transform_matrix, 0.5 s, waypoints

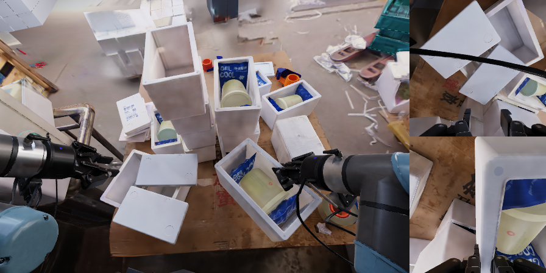R 447 -74 383, 31 49 -82, -79 61 7, 14. L 334 381 463, 35 -26 -90, 65 76 3, 43. Camera 203 22 919, 50 23 -84, 23 -96 -12
right matrix: -0.532 -0.789 0.306 0.447 -0.626 0.610 0.485 -0.074 -0.570 0.066 -0.819 0.383; gripper: 0.014
left matrix: -0.673 0.652 0.349 0.334 0.598 0.757 -0.262 0.381 -0.435 0.033 -0.900 0.463; gripper: 0.043

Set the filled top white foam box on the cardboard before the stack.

right matrix: -0.324 -0.935 0.148 0.452 -0.754 0.349 0.556 -0.061 -0.572 0.069 -0.818 0.191; gripper: 0.000
left matrix: -0.182 0.979 0.094 0.298 0.902 0.204 -0.379 0.392 -0.390 0.016 -0.920 0.404; gripper: 0.015
